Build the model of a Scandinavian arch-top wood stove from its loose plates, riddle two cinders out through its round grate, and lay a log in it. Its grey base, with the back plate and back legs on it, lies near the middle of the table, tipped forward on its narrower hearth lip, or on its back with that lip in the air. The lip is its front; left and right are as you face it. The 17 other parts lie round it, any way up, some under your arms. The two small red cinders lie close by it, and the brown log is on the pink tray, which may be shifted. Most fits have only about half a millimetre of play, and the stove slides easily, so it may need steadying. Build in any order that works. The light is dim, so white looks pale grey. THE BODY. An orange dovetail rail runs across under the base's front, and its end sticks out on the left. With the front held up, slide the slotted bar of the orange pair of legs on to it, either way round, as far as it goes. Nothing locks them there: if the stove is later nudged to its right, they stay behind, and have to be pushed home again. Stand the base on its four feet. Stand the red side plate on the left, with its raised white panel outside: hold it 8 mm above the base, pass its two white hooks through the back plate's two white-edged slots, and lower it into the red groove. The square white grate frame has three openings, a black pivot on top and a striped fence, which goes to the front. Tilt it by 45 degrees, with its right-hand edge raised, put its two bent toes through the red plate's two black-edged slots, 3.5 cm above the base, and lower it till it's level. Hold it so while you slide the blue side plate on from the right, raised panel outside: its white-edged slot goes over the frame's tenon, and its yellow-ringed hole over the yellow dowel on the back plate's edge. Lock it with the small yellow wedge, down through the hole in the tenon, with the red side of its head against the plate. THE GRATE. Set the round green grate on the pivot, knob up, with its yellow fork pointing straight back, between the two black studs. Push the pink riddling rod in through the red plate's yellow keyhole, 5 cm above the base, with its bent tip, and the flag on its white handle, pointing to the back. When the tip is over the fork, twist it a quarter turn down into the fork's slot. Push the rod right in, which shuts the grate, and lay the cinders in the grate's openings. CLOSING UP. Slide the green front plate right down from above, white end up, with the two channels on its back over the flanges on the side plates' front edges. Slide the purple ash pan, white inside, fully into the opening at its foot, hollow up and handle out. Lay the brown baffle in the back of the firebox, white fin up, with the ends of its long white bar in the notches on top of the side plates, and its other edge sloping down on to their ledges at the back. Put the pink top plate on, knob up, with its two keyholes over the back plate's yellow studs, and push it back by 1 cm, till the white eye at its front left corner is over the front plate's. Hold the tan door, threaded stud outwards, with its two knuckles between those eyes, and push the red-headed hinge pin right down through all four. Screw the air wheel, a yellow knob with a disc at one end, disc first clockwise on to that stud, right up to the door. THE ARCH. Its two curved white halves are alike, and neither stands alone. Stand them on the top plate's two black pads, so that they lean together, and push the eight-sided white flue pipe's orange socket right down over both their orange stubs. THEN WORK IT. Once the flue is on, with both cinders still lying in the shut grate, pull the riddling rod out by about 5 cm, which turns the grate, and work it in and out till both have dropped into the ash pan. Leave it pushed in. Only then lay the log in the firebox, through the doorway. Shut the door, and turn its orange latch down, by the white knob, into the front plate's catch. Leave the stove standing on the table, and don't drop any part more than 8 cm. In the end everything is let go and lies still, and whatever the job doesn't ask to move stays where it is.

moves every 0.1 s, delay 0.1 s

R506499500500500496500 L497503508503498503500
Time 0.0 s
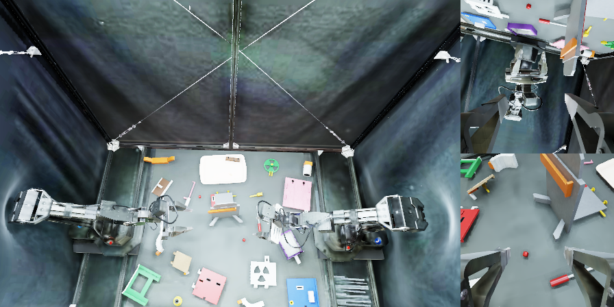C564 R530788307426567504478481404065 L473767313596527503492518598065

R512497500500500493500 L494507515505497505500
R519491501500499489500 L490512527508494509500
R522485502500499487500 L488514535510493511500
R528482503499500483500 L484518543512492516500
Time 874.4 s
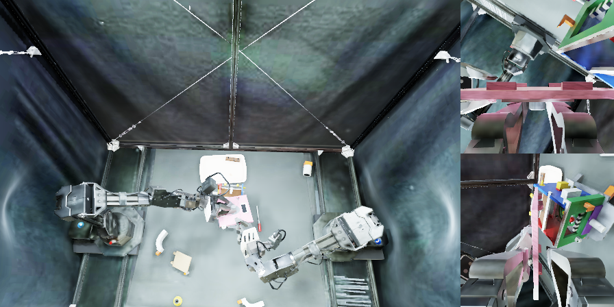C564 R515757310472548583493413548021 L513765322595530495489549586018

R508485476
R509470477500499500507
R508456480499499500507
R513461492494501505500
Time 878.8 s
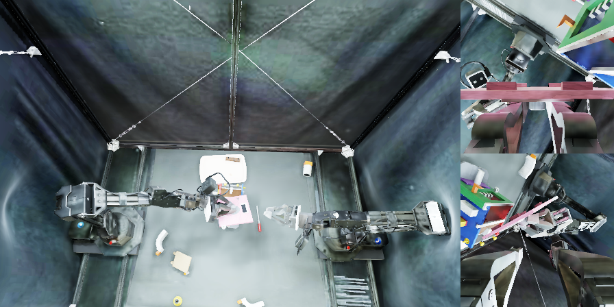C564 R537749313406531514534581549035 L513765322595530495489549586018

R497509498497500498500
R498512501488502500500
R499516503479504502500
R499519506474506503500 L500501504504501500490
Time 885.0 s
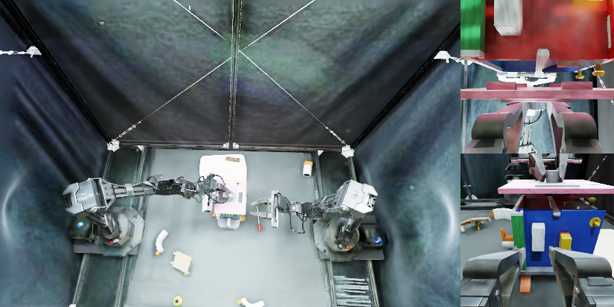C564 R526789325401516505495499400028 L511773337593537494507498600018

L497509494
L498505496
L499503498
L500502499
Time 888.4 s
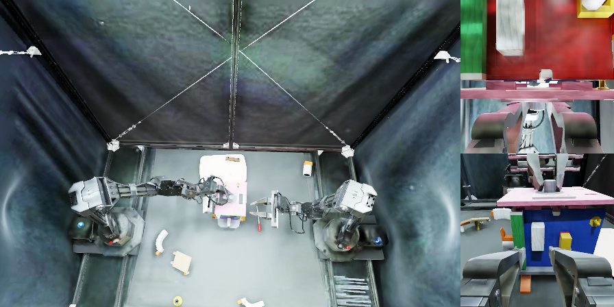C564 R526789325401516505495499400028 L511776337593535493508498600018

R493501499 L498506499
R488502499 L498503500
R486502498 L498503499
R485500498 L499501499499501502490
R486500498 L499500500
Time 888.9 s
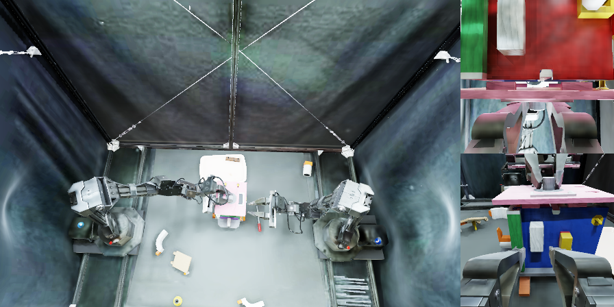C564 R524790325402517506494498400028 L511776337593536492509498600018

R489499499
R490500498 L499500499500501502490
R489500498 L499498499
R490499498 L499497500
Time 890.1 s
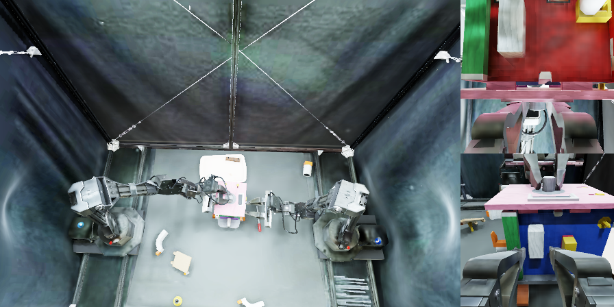C564 R520791326402517507493498400028 L511777337591540491511499599018

R497498500
R497498500
R498498500
R498498500 L500498499
R498498500
R498498500
R498498500
R498498500
R498498500 L500498500
R498498500 L501498500
R498498500 L500498500
L500498501
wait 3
R499500499500500501472
R499500499500500501472
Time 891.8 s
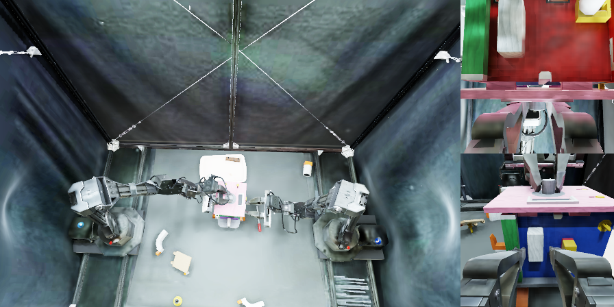C564 R519791326401516506494498400017 L511777337591540491511499599018

R500500501500500500483
R500500501500500500483
R500500501500500500483
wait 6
L499503499
L498507498
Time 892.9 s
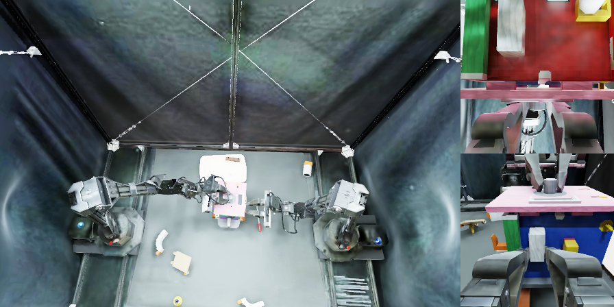C564 R519791326401516506494498400017 L511777337591539491511499599018

L497508499499500501490
L496509499
L496511498
L496512498
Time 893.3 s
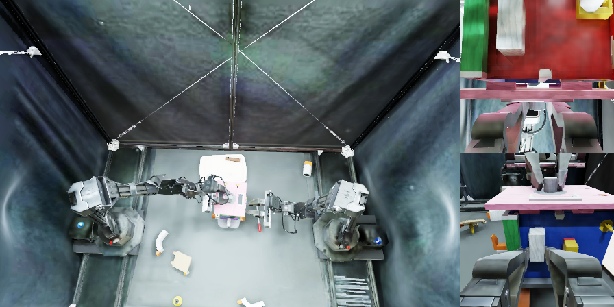C564 R519791326401516506494498400017 L511777337592538491510499599018

L497514499
L497514498
L496513498
L498510499500500501490
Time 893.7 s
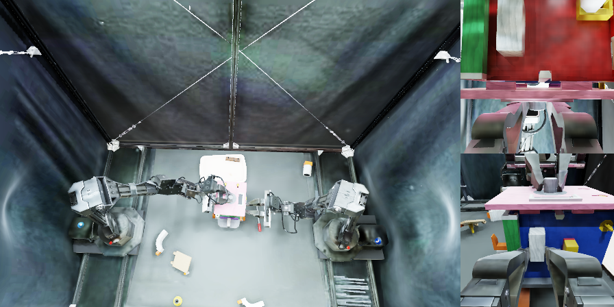C564 R519791326401516506494498400017 L511777337592537491510499599018

L500508500
L499508500
L499508500
L499509500
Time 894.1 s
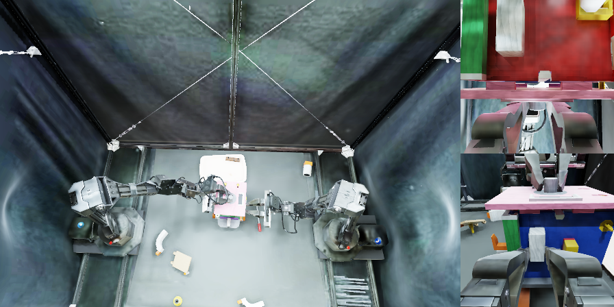C564 R519791326401516506494498400017 L511777337592537491510499599018

L499508500
L499508500
L499509500
L499509500
L499509500
L499509500
L499509499
L499509500
L499508500
L499509500
L499506500
L499504501500499503490
L500502499500500504490
L501501497500501504490
L501500497501501503490
L501499497501501503490
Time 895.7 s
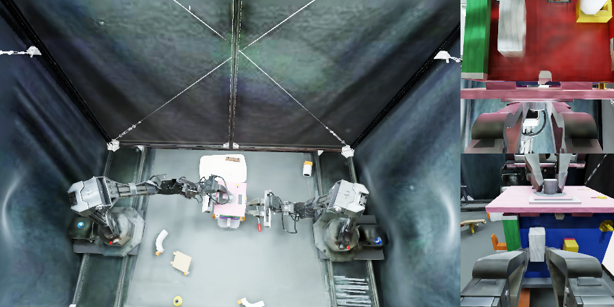C564 R519791326401516506494498400017 L511777337591541491510500599018

L499501498
L496504499500501502490
L496505499
L496504499
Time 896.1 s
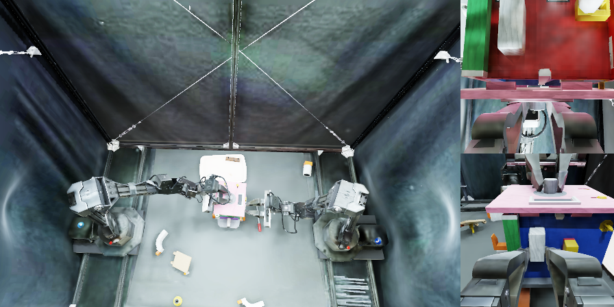C564 R519791326401516506494498400017 L510777337590542490511500599018

L497506499
L497509499
L497511499500501500490
L496511498
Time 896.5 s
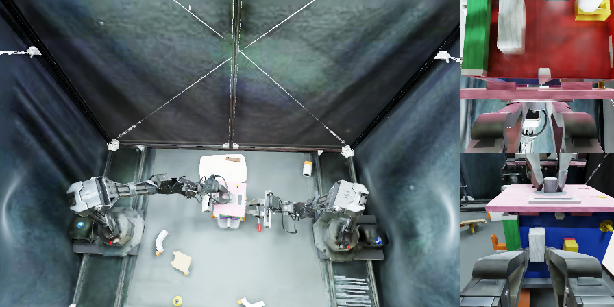C564 R519790326401516506494498400017 L510777337591541490511500599018

L496512498
L497513498500500501490
L497514498
L497513498
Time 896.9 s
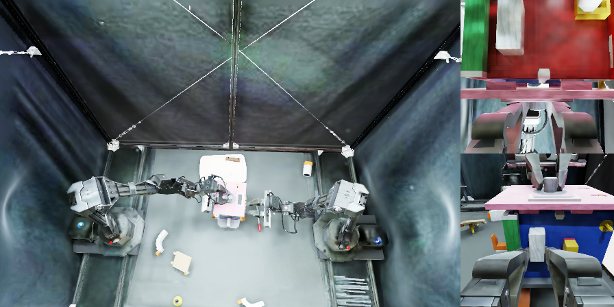C564 R519790326401516506494498400017 L510777337592539490511499599018

L498511500
L500509501500500502490
L500508500
L499509501
L499509500
L500509500
L499509500
L500509501
L499509500
L500509501
L500509501
L499509500
L499509501
L499509500
L500509500
L500505498
L501502498500500501490
L501502497
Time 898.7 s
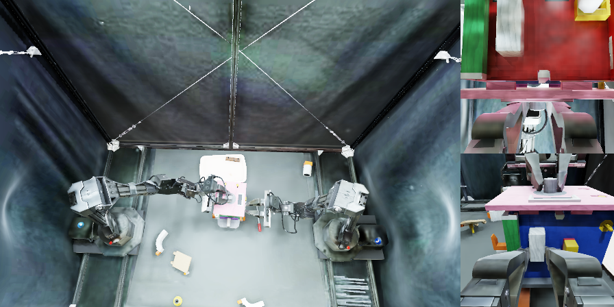C564 R519790326401516506494498400017 L510777337592539490511499599018

L501501497
L501500497500500500490
L501499497
L501499496
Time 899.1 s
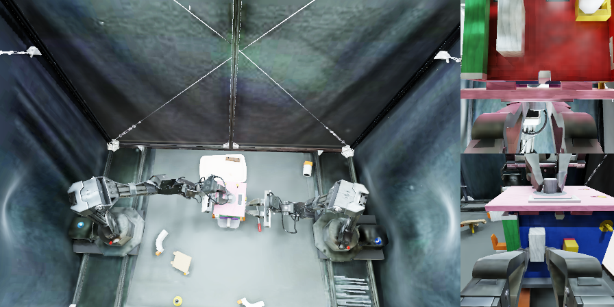C564 R519790326401516506494498400017 L510777337592539490511499599018

L501500497
L501502498500500500490
L500505500
L500505499
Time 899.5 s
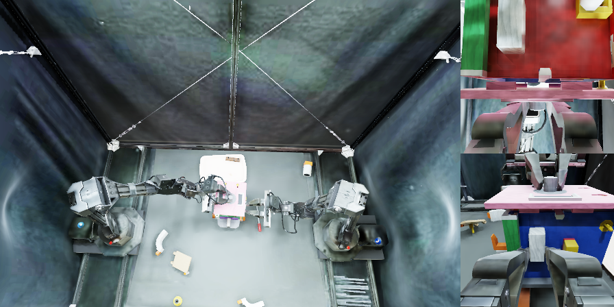C564 R519791326401516506494498400017 L511776337592538491510500599018

L499506499
L500505499
L499506499
L499506500
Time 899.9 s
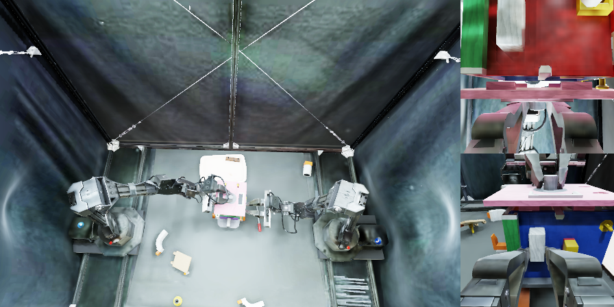C564 R519791326401516506494498400017 L511776337592538491510499599018

L499506500
L499506499
L499507499
L499507500
L499506499
L499506500
L499506499
L499506499
L499506500500499502514
L499506500500499502509
L499506499500500502506
L500505498
L500505498
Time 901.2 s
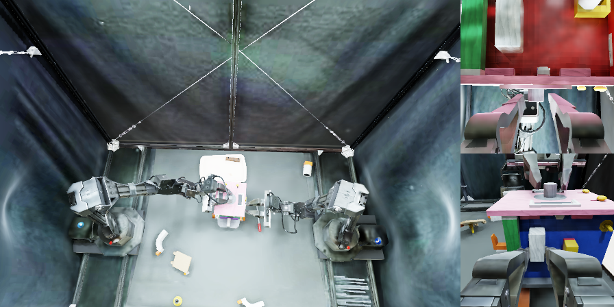C564 R519791326401516506494498400017 L511776337592538491510499600026

L500504498
L500505498
L500504498
L500504498
L500504498
L500504498
L500505498
L500504498
L500503499
L500503500
L500503500
L500503500
L500503500
L500502500
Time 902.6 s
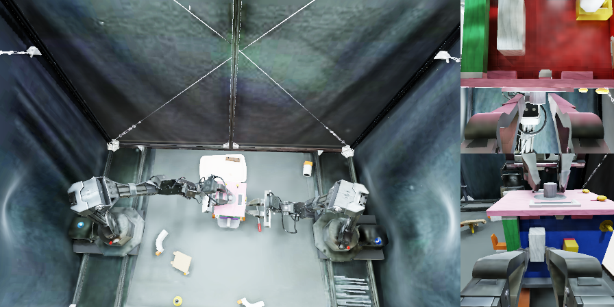C564 R519791326401516506494498400017 L511777337592539491510499599026

L500502500
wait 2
L500501502
L500501505
L500501507
L501499509
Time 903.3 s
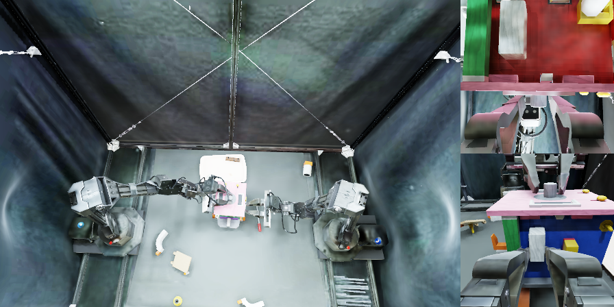C564 R519791326401516506494498400017 L511778336591540490511499599026

L501498511
L501498513
L501498512
L501498513
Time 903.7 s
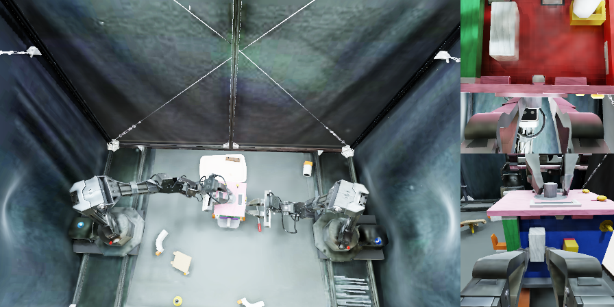C564 R519791326401516506494498400017 L511778338591540490511499599026

L500497511
L500497509
L500498507
L500498506
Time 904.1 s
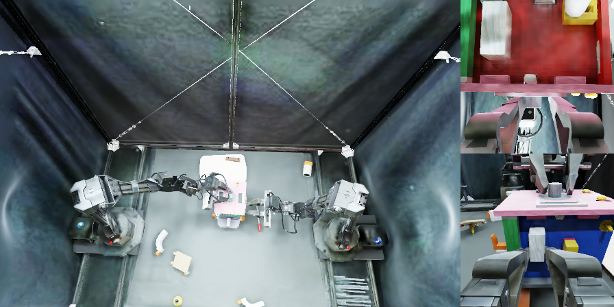C564 R519791326401516506494498400017 L511778339591540490512499599026

L500498506
L500498506
L500498506
L500497506
L500498505
L500499504
L500499504
L500498504
L500499504
L500498504
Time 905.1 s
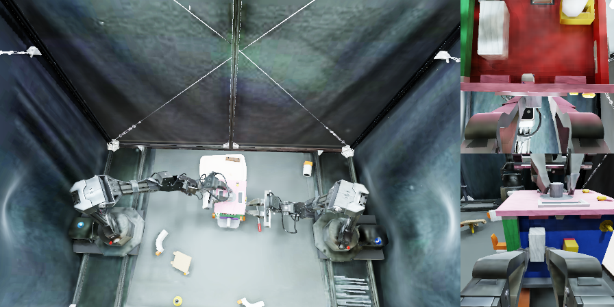C564 R519791326401516506494498400017 L511778340591540490511500599026

L500499503
L500499503
L501498502
L501498502
L501499503
L500499502
L500499502
hold
L500499502
L500499502
R500500500500501500514 L500499502
R500500500500500500511 L500498501
R500499501500500500509
L500499502
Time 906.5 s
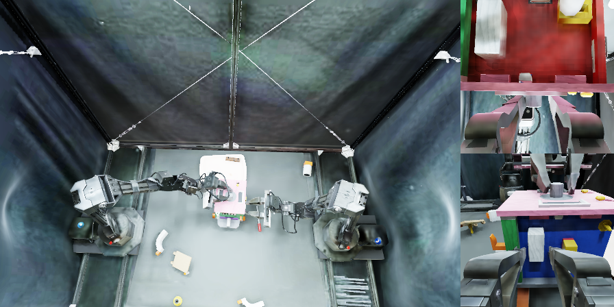C564 R519791326401516506493498400027 L511778340591540490511500599026

L500499502
hold
hold
L500499502
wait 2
R506498500 L499499499
R511498499 L498498497
R518496499500501500512 L491494498
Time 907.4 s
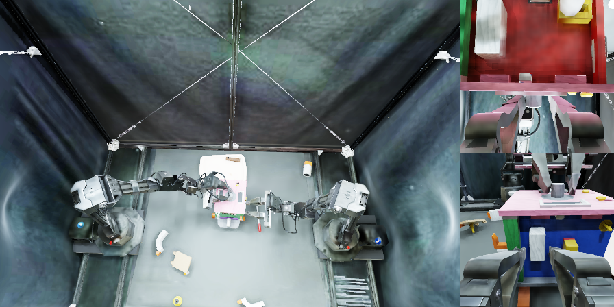C564 R520790326401516506494498400027 L511778340591540490511500599026

R522494499501501500512 L483490497
R518472499501500501507 L475482498500500500516
R513452500 L471477498500501500516
R500444493502499500500 L474468486499499500509
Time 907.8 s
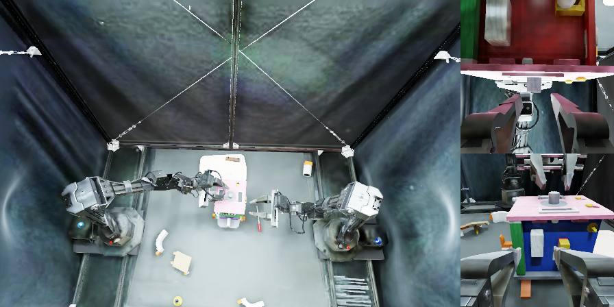C564 R526784325401515506493498400039 L506772341592539491510500600036

R489447488503499499500 L478463473497497501500
R481464483512496500500 L482475463491492501500
R477477481520492501500 L484490459486488501500
R475487481523490501500 L483502456481486502500
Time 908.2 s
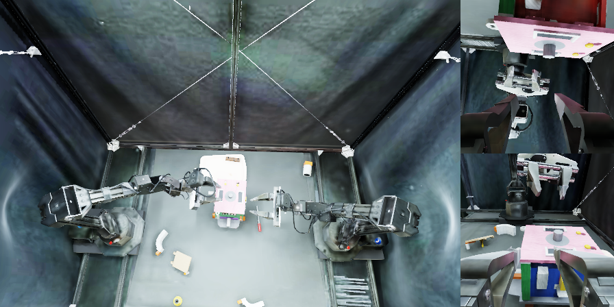C564 R523768321401515504497511401039 L498760333593537497498511599041

R473490481523490502500 L481505455479486503500
R470496478523490501500 L479506452477487504500
R467498476523490501500 L477508449477488505500
R466499474523490501500 L477509449478490506500
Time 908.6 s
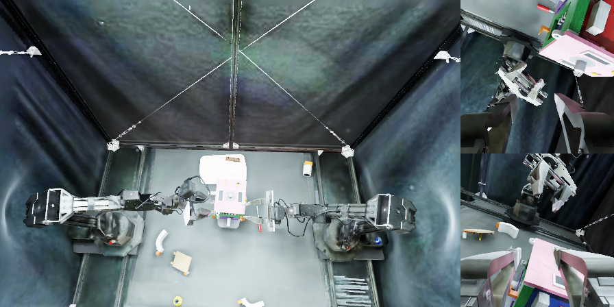C564 R517766315401514498507537407039 L492760320592538503482535592041

R466500473523490502500 L477509449478491508500
R465500474522491502500 L476510450478491510500
R465500474522491502500 L476511450478491512500
R465500473523490501500 L478508452479491513500
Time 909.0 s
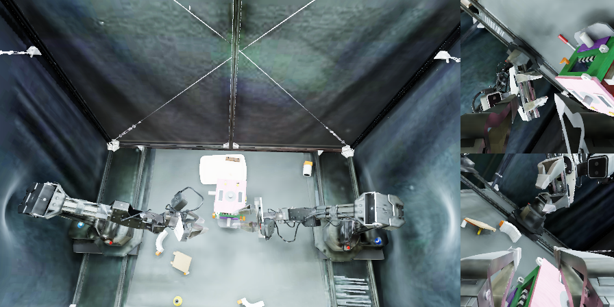C564 R505767305402514489517566427039 L483762300587549503464561571041

R466500472523490501500 L480504453480491513500
R466499472523490501500 L481503454482491515500
R466500471523490501500 L481504455484491517500
R466499471523490502500 L481504456486490518500
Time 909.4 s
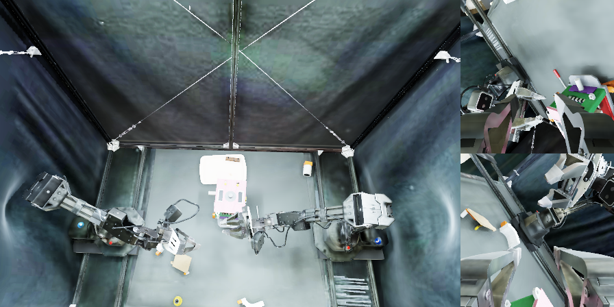C564 R496768298403517483524583449039 L477762286579561500447569550041

R467499471523490502500 L481505456487490519500
R467501471523490501500 L482505457489490520500
R468501472523490501500 L482504459490489521500
R470504473523489501500 L481503460492488522500
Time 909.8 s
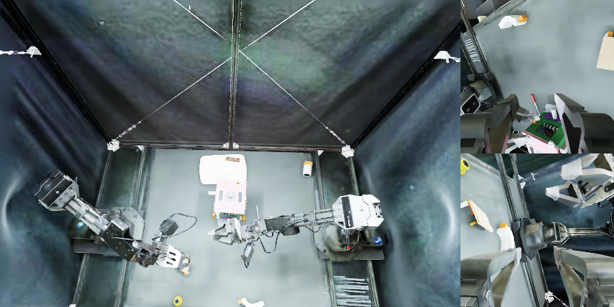C564 R485770290405523477527595483039 L469763270561580497424559526041

R472505475524489502500 L481504460494488522500
R475511477523490501500 L481504461495488522500
R476513478521491501500 L481503461496488522500
R478530479513494495500 L481505463497488523500
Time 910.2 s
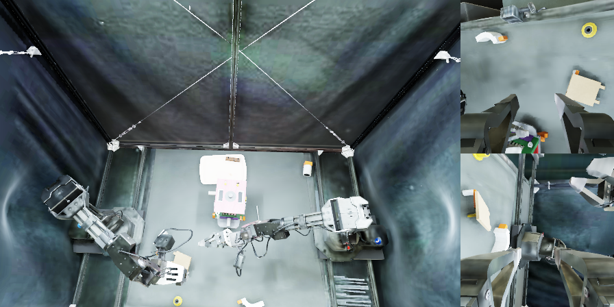C564 R479774285408529474528596511039 L463763257541591497409541508041

R480543480506496491500 L481508464498489524500
R486549485502498490500 L483513469499490524500
R491547490501499491500 L484516473500490524500
R494539493500499493500 L486530476501494516500
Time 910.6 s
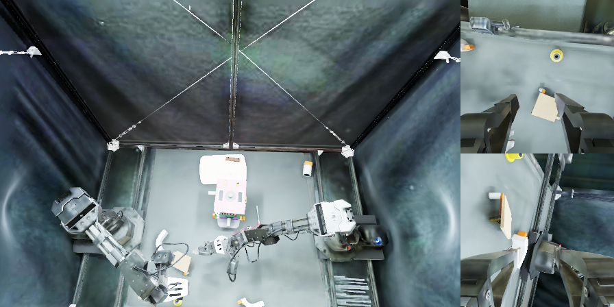C564 R474789281413542473537591521039 L457765245513599497401513492041

R496534493500499494500 L487544478502497509500
R496524493500500496500 L491561486502500503500
R496518494499500497500 L490575493502502502500
R496508493 L492571498502502502500
